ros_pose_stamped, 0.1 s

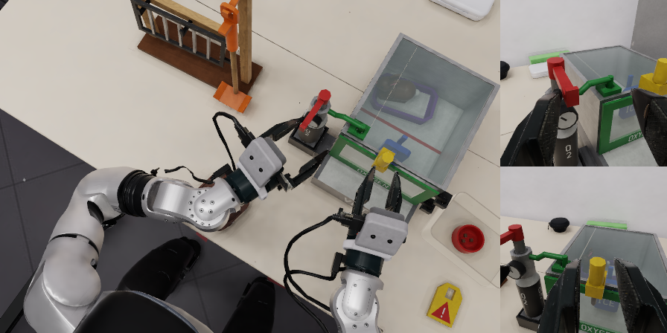R 356 -121 227, 97 26 -1, 26 -97 4, 27. L 357 -7 208, 92 -38 -1, -38 -92 1, 55. Camera 145 -36 849, 20 12 -97, 52 -85 0
right_pose: {position: {x: 0.3561, y: -0.1214, z: 0.2269}, orientation: {x: -0.703, y: -0.107, z: -0.699, w: 0.075}}
right_gripper: {position: 0.0268}
left_pose: {position: {x: 0.3574, y: -0.0069, z: 0.2083}, orientation: {x: 0.697, y: -0.136, z: 0.690, w: 0.141}}
left_gripper: {position: 0.0545}

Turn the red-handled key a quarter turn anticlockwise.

right_pose: {position: {x: 0.3561, y: -0.1213, z: 0.2271}, orientation: {x: -0.702, y: -0.108, z: -0.699, w: 0.075}}
right_gripper: {position: 0.0278}
left_pose: {position: {x: 0.3592, y: -0.0102, z: 0.2102}, orientation: {x: 0.698, y: -0.116, z: 0.697, w: 0.119}}
